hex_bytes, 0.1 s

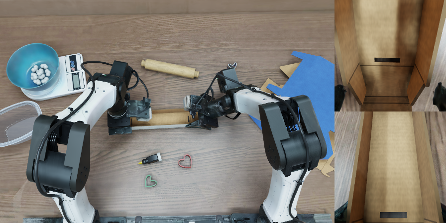R 61 882 313, -75 66 -6, -7 2 100, 55. L -155 868 299, -1 100 -2, 9 -2 -100, 79. Camera 900, -1 93 36, 100 1 0

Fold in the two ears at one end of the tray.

8008008008008008006E08008008007FE8017F1354
